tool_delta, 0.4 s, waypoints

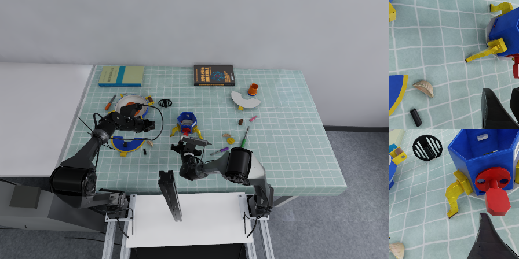R -30 883 472, -9 48 87, 94 32 -7, 34. L -190 800 499, 45 81 38, 89 -43 -13, 20. Camera 968, 1 85 52, 100 -2 0

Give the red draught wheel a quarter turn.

R504503497499502500501 L500500500500500500501
